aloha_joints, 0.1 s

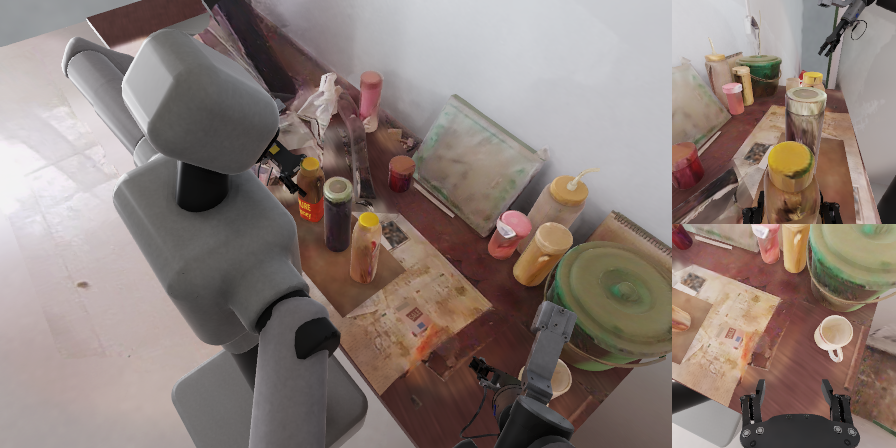R joints -71 48 90 -126 36 62 66, 255 -427 222, 50 24 -83, 36 -93 -4, 70. L joints -59 95 98 -116 -56 -20 -42, 290 172 131, 23 -90 -38, -97 -25 0, 60. Camera -93 -424 937, 36 46 -81, 79 -61 0
[-1.026, 1.654, 1.707, -2.021, -0.973, -0.357, -0.728, 0.85, -1.232, 0.835, 1.563, -2.201, 0.629, 1.082, 1.152, 1.00]

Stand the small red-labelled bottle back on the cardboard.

[-1.025, 1.654, 1.707, -2.020, -0.973, -0.358, -0.728, 1.00, -1.232, 0.835, 1.563, -2.201, 0.629, 1.082, 1.152, 1.00]
